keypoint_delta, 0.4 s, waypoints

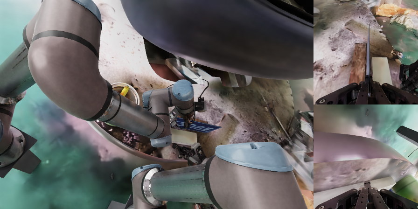R 452 820 201, -47 66 58, -88 -38 -28, 0. L 476 724 314, 56 83 -3, -5 0 -100, 3. Camera 847, 35 83 43, 92 -39 0

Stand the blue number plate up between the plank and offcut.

R500500500496498499504502501 L501500500499499486501499515
